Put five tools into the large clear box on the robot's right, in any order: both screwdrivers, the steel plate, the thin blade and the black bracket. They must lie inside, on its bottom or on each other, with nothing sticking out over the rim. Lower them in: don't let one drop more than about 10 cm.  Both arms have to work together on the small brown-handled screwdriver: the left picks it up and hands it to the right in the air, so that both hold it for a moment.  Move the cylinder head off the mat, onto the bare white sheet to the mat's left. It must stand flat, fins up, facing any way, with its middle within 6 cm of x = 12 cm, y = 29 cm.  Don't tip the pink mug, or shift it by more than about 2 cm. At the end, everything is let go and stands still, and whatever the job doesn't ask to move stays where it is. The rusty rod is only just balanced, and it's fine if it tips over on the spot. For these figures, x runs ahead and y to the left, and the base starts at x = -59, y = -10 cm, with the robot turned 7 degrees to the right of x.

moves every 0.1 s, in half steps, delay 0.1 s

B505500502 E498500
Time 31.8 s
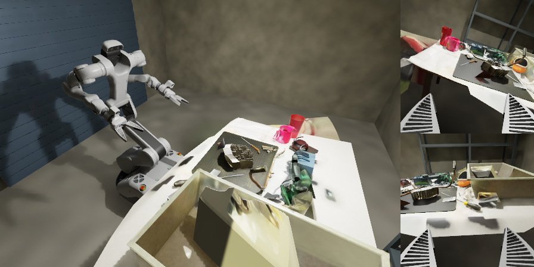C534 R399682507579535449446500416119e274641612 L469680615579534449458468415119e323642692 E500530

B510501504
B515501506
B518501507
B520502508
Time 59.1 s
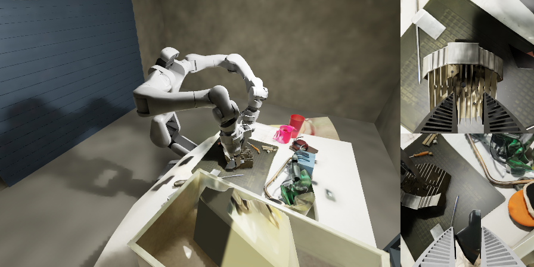C534 R540672436522594525538516409043e447596425 L562695499486599499489500599045e551582578 E500530

B500493497
hold
hold
hold
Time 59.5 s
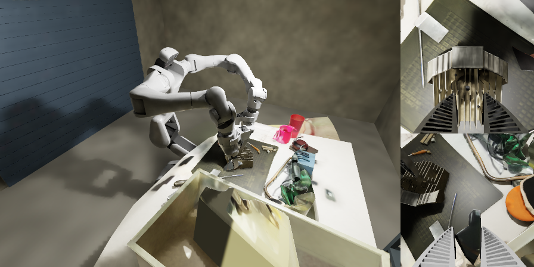C534 R539672434522594525538516409043e445596424 L561695498486599499490500599045e550582575 E500530

hold
L500502500
L500504500
L499510498
L497516497e487482481
L499520498e483480476
L505506492
L502506493497502499500
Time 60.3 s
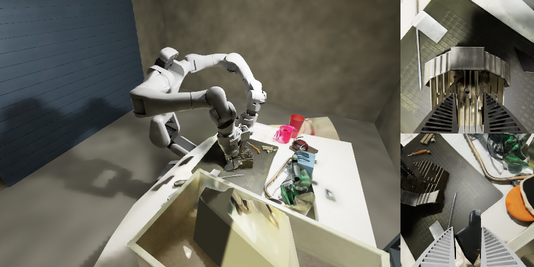C534 R539672434522594525538516409043e445596424 L560699497485599499490500599045e548581572 E500530

L501512497
L500518500e485490478
L501516502e482484475
L505502492
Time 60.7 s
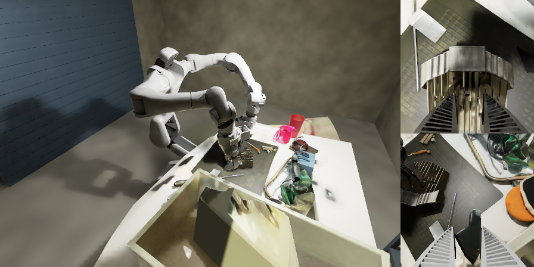C534 R539672434522594525538516409043e445596424 L560703498485599499490500599045e547580570 E500530

L504508492
L502510499
L501512502
L503512501e487496481
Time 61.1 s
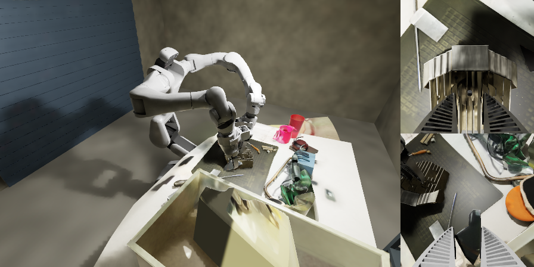C534 R539672434522594525538516409043e445596424 L560704497485599498490501600045e546580568 E500530

L503514501e485494478
L504504494
L503506497
L502506499
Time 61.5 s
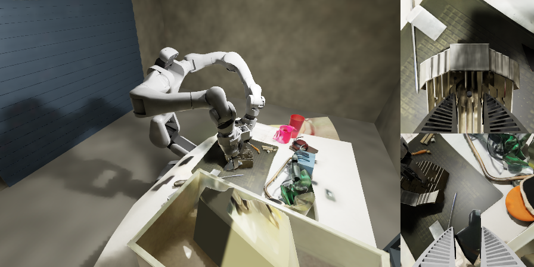C534 R539672434522594525538516409043e445596424 L560706497485599498490500600045e544579566 E500530

L503506501
L503506501e491498486
L503506501e491498486
L503498497
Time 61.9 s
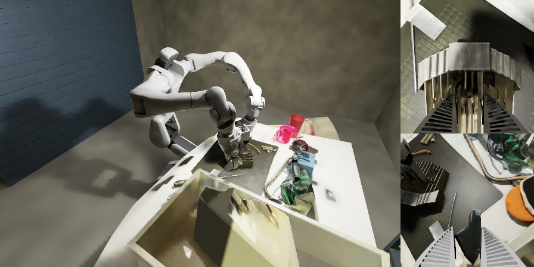C534 R539672434522594525538516409043e445596424 L560708497485599498490500600045e544579565 E500530

hold
hold
hold
hold
L502498499500500500460
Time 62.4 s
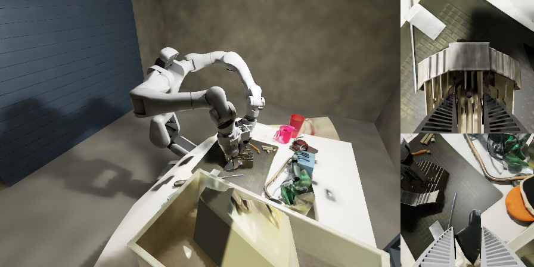C534 R539672434522594525538516409043e445596424 L560707497485599498490500600045e543579564 E500530

L502498499500500500460
L500500500500500500460
L500500500500500500460
L500500500500500500460
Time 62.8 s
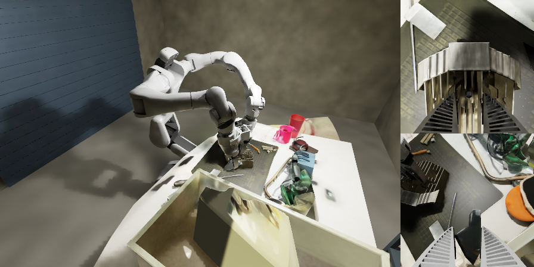C534 R539672434522594525538516409043e445596424 L560707497485599498490500600043e543578565 E500530

L500492500
L500486500
L501468508
L503456514
L513440536
L518430555
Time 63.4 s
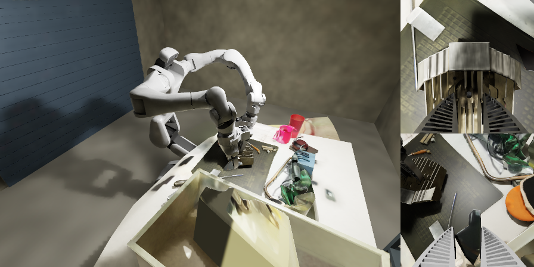C534 R539672434522594525538516409043e445596424 L561700501485599499490500600043e544573570 E500530

L527436586500494500490e503430571
L533446603500488500490e502432587
L539462611499480498490
L539476611497474499490
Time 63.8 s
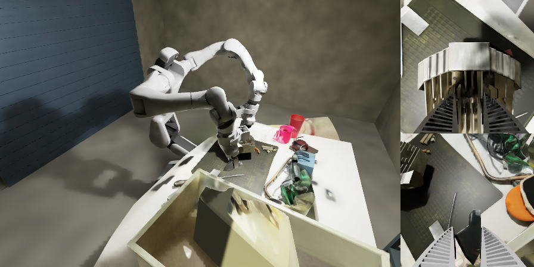C534 R539673434522594525538516409043e445596424 L567691524485599498480499598043e545561588 E500530

L542488621497470499490
L543492618497470499490
L541492619497468499490
L541494617497468499490
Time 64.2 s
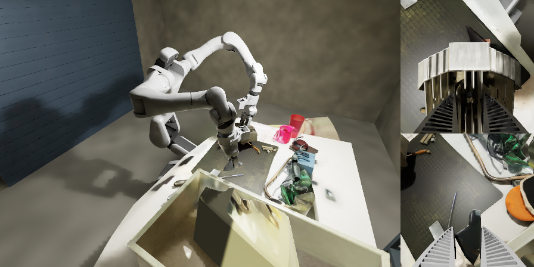C534 R539673434522594525538516409043e445596424 L575691547485599495461498592043e545557606 E500530

L540494615497468499490e486504612
L540496615497468497490e481512611
L536502615497472499490
L536502610497478499490
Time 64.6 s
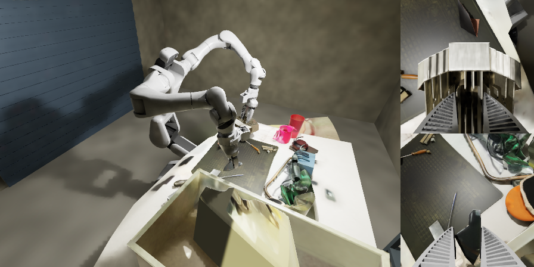C534 R539673434522594525538516409043e445596424 L582693573487599492442499581043e542559625 E500530

L537506595497486499490
L536512591499492498490
L528520577e493542556
L523524568e494546549
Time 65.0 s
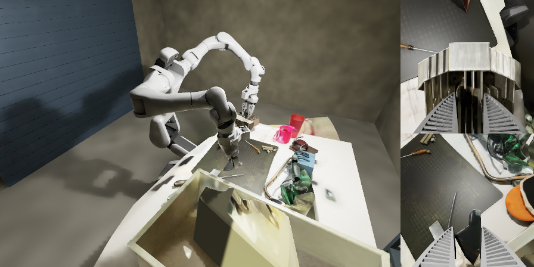C534 R539673434522594525538516409043e445596424 L589695592489599492437500578043e540563636 E500530

L510536545
L504542535
L503538514
L499536504
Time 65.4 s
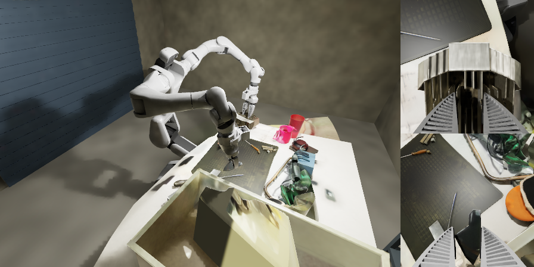C534 R539673434522594525538516409043e445596424 L591702600489599491436500577043e540570641 E500530

L497528499e508522504
L499522498e505522507
L496518501
L495514504
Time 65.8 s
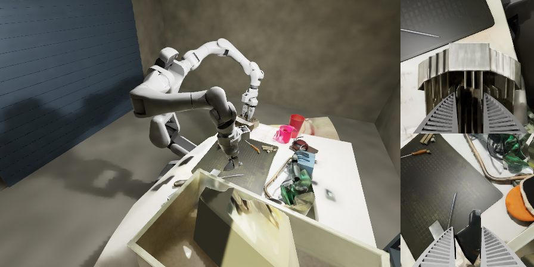C534 R539673434522594525538516409043e445596424 L591707599489599491436500577043e541573641 E500530

L500506500
L504504499
L504502499500500500514
hold
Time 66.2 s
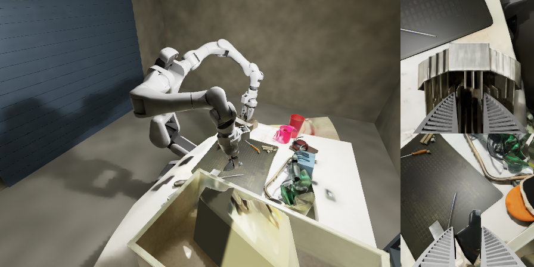C534 R539673434522594525538516409043e445596424 L591708600488599491436500577043e542574641 E500530

hold
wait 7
L500494500
L500490500
L501470496499504498500
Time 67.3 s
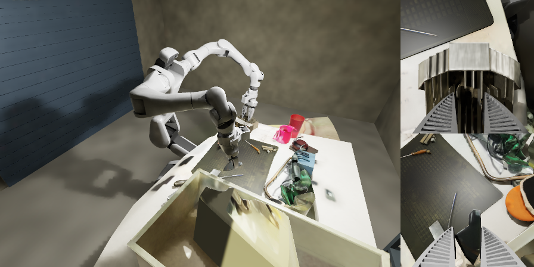C534 R539673434522594525538516409043e445596424 L591707599488599491437500577050e541573641 E500530

L502452493499506498496
L504446477499518496477
L503446463499530492480
L503464444500546487500
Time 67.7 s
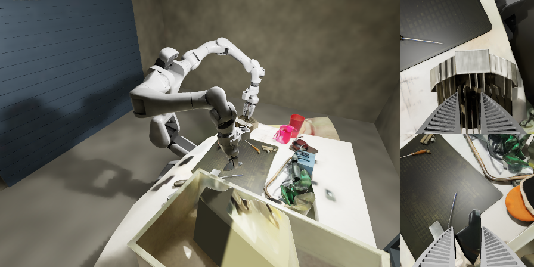C534 R539673434522594525538516409043e445596424 L592698594490599490446503584028e541569640 E500530

L504478430499558485500
L500492423499562485500
L498500424499564485500
L497500422499564485500
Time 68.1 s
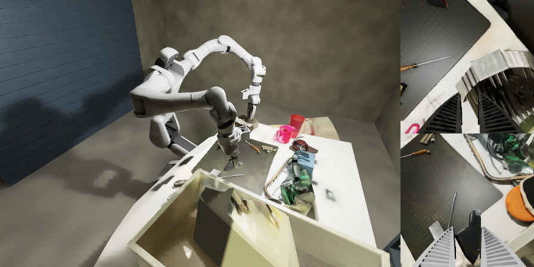C534 R539673434522594525538516409043e445596424 L594693577499599490487510599029e543566633 E500530

L496500425499564485500
L498504426501562485500
L499506428501560485500
L499516428500556487500e522518460
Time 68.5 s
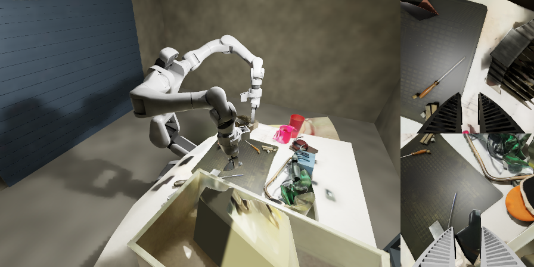C534 R539673434522594525538516409043e445596424 L595692560506599487533510594029e547565623 E500530

L500526430500552487500e522526462
L497542435500548489500
L497544435501548491500
L499546432500546489500
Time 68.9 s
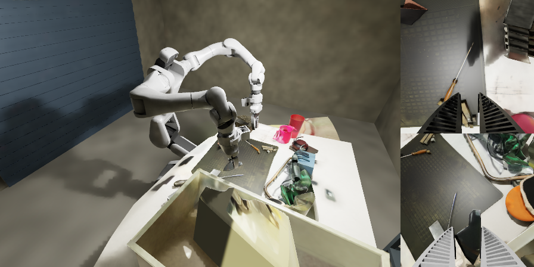C534 R539673434522594525538516409043e445596424 L596697544510598483566507575029e551569615 E500530

L499550432500544489500
L499546439499540492500
L498540448499536492500e515536465
L499530462500526494500e511528477
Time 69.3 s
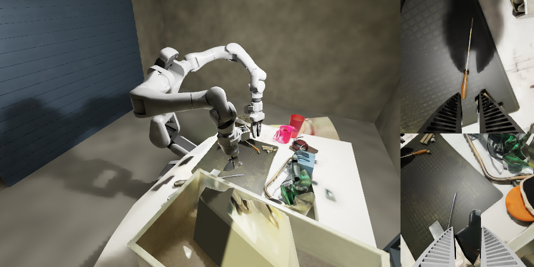C534 R539673434522594525538516409043e445596424 L597705530512597478585502552029e554574606 E500530

L497526475501518497500
L500514489501508497500
L501506497
L504502501
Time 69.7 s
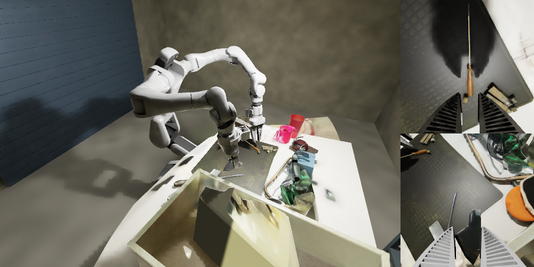C534 R539673434522594525538516409043e445596424 L596708527511597478589501546029e555577603 E500530

L504502501
L504500501
L504500501
L504500501
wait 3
L501514502
L499530504
L498554505
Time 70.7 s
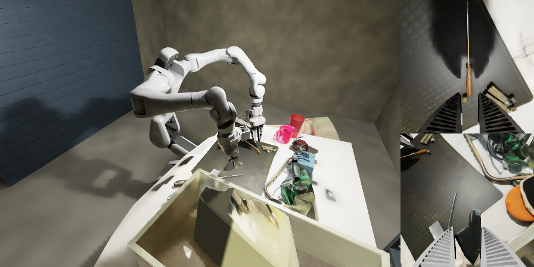C534 R539673434522594525538516409043e445596424 L596710527512597477589500546029e555579603 E500530

L499570503
L498554501
L497538497
L501532496
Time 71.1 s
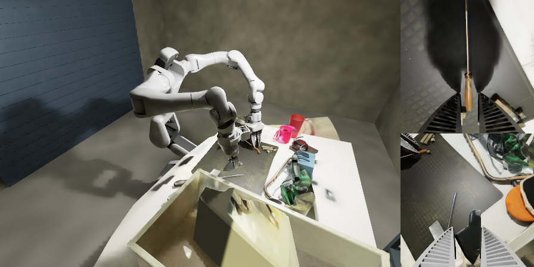C534 R539673434522594525538516409043e445596424 L597720527512597477589500546029e556584601 E500530

L499522498502498499471
L497510499502498499471
L497502499501500502488
L498500501499500503488
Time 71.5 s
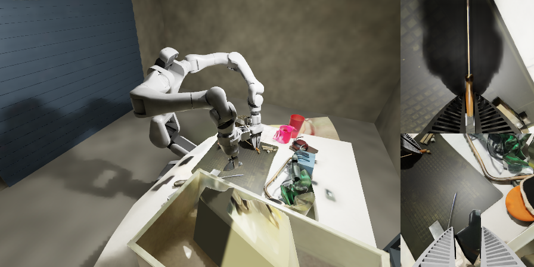C534 R539673434522594525538516409043e445596424 L597723527512597478589499546012e557586600 E500530

L499500503500500500488
L499492503
L498482501
L494456502
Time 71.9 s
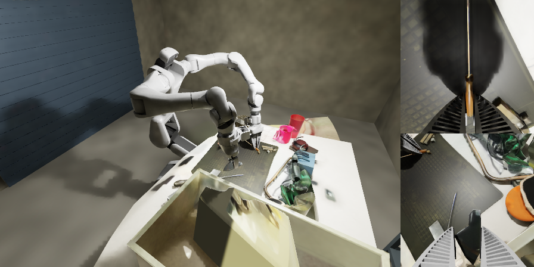C534 R539673434522594525538516409043e445596424 L596722527512597478589499546012e556584601 E500530

L492436503
L488416507
L483406511e486456543
L483410511e486462543
